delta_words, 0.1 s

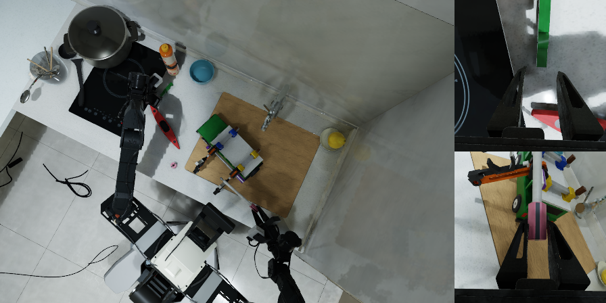R 118 1264 -21, -44 33 83, 65 -52 55, 18. L -302 1412 480, 30 88 38, 77 1 -64, 30. Camera 1458, 1 99 16, 100 -1 0

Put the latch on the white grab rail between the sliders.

R right 0 tipaway 0 close 18 L right 6 down 13 away 1 tipnear 1 close 1
